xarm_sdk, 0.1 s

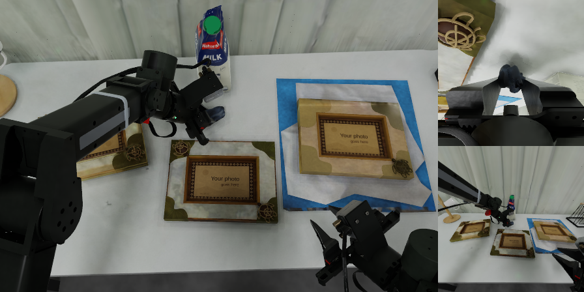R 313 -175 89, 70 53 -47, -61 80 -1, 42. L 554 44 26, 29 -55 -78, 88 48 -1, 27. Camera 152 -5 702, 44 3 -90, 3 -100 -2
right.set_servo_cartesian([313.3, -174.8, 89.4, -179.4, 61.8, -142.2])
right.set_gripper_position(426)
left.set_servo_cartesian([553.8, 43.8, 25.6, -179.4, 38.6, 119.1])
left.set_gripper_position(278)

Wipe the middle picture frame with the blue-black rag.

right.set_servo_cartesian([313.4, -174.8, 89.4, -179.5, 61.8, -142.3])
left.set_servo_cartesian([552.4, 44.9, 20.2, -179.0, 39.0, 119.3])
left.set_gripper_position(551)
